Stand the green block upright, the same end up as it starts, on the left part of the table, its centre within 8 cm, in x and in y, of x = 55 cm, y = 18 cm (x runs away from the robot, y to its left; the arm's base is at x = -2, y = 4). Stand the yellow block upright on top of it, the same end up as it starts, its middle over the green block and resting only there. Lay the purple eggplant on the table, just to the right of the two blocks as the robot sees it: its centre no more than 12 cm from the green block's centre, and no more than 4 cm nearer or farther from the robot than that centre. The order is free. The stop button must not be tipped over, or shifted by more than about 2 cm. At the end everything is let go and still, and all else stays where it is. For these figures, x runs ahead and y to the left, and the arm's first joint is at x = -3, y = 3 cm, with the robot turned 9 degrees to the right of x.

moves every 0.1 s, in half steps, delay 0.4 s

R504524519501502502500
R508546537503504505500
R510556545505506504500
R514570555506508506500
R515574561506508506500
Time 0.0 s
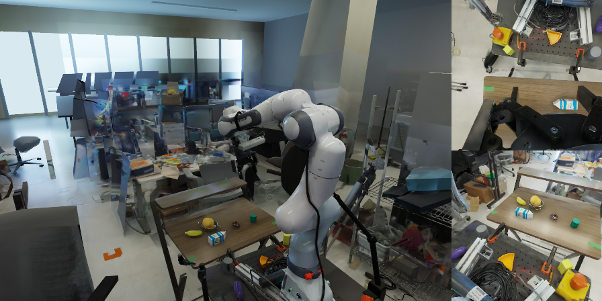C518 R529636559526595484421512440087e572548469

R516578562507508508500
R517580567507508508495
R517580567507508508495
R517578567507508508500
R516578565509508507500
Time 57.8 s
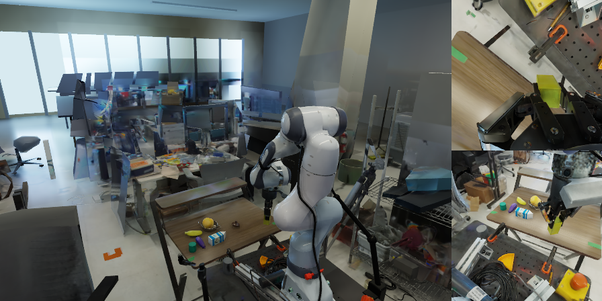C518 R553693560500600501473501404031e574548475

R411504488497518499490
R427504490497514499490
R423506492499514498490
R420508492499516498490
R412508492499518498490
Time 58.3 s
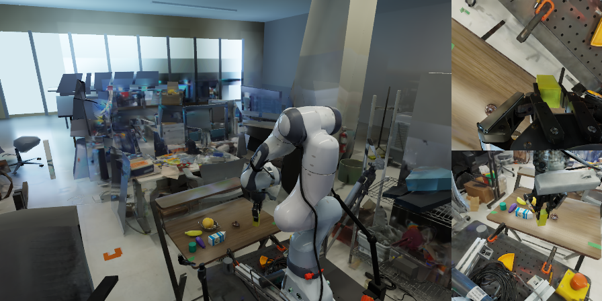C518 R538693557500600501467500405031e570549476

R426506493499514498490
R425506496499514498490
R424506497501516497490
R414508496501516497490
R430506495501514497490
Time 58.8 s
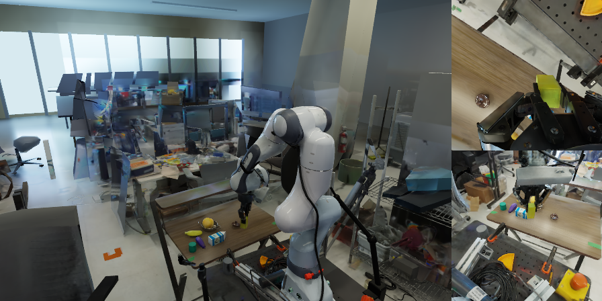C518 R523695555500600499461499408031e566550482

R429506498502512496490
R428506501501512495490
R418506500503514493490
R434504499501512495490
R432506499501512495490
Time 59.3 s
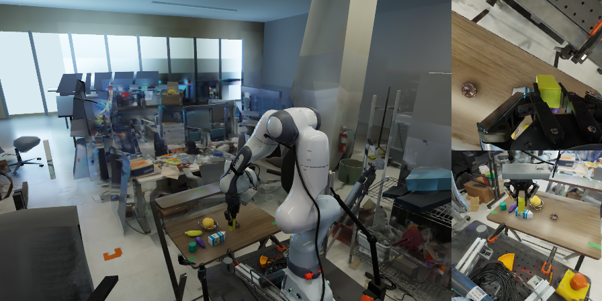C518 R507698554498600498455498411031e560552488

R430506500501514495490
R423506499502514492490
R436504498502512492490
R434506499502512492490
R433508500502514492490
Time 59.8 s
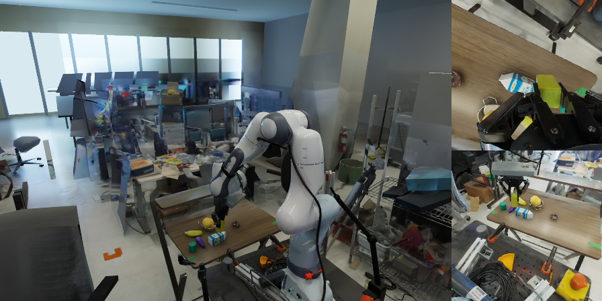C518 R492700553497600499449497414031e554555493

R428508501502514492490
R440506501502512492490
R451510504501510490490
R462512506501508490490
R470512508504508491490
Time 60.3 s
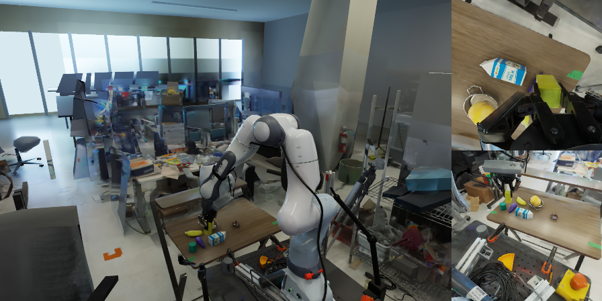C518 R476703551497600499444497417031e547559498

R477510509504508491490
R484506507504506491490
R489502509504506491490
R494500510506506490490
R497498511506506490490
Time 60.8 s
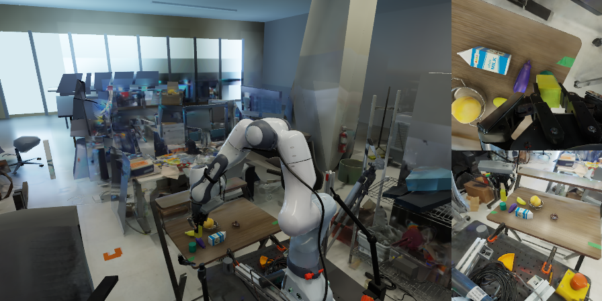C518 R465706550496600497440496420031e541564502

R499496510506504490490
R499496510506504490490
R504494511506504490490
R512490512506504490490
R514488512506504490490
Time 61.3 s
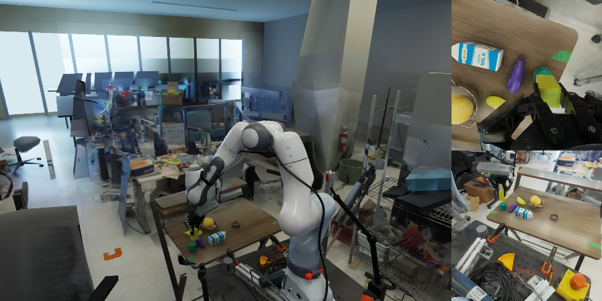C518 R460709550496600497438495421031e537567505

R517486513507502491490
R518486510507502491490
R518486510507502491490
R516486507505502492490
R511486503503502493490
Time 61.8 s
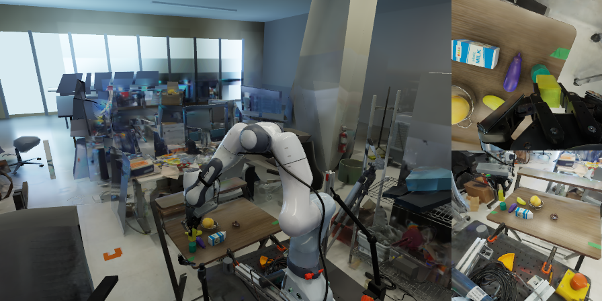C518 R458711550497600497438495422031e536569505

R507486500
R506488499
R503494498
R503498498
R503502498
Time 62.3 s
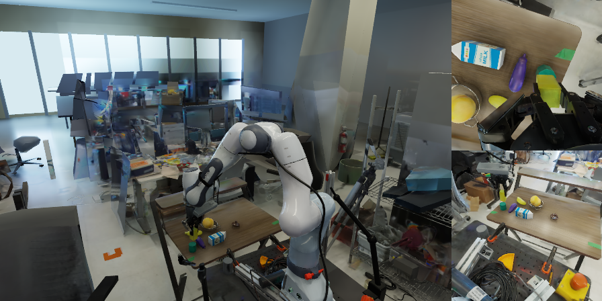C518 R460710551500600499437499422031e536568505

R505504497
R503504498
R502504496
hold
hold
hold
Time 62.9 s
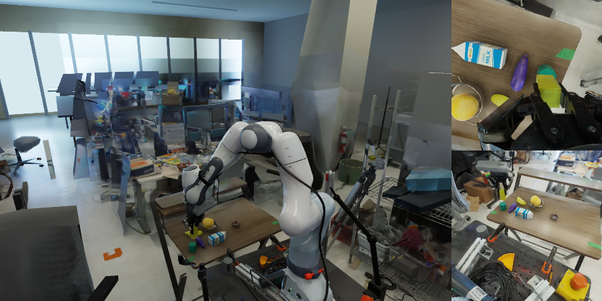C518 R460708551501600499437500423031e536568504

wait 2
R493512497
R489522493
R485530490
R480534491
R480534493
R481530500
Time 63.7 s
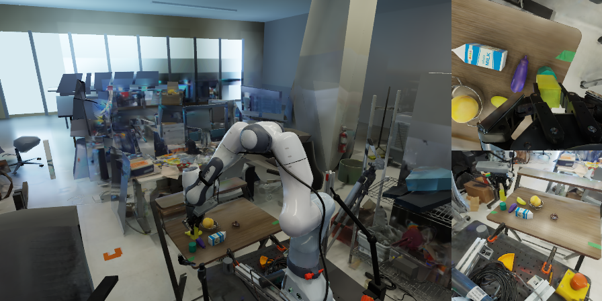C518 R460709551502600499437500422031e536568504

R484530505
R485530509
R485532509
R485530509
R485524509
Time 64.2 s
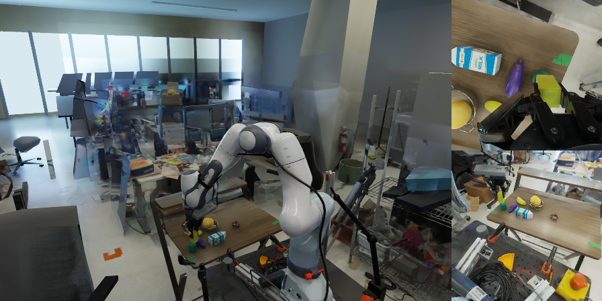C518 R460712548502600498437500422031e534569504

R483518510
R483514510
R483512510
R483512510
R485512509
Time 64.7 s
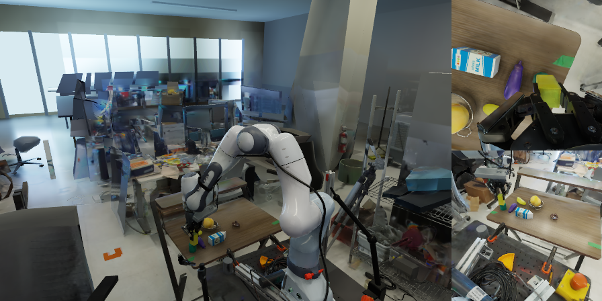C518 R460715548502600498437500422031e533570505

R488510507
R493506504
R497502502
hold
hold
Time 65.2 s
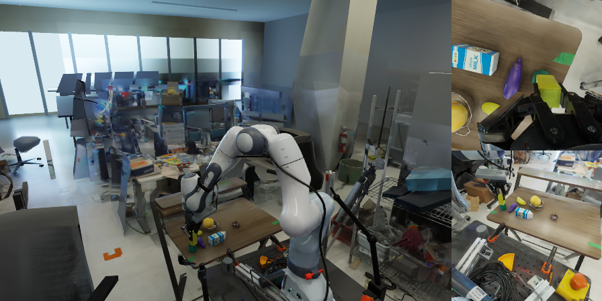C518 R458716548501600499437500422031e532571506

R502496499
R502496499
R503496498
R503496498
R503496498
R503496498
R503496498
R503496498500500500529
R503496498500500500529
R503496498500500500529
R503498498500500500521
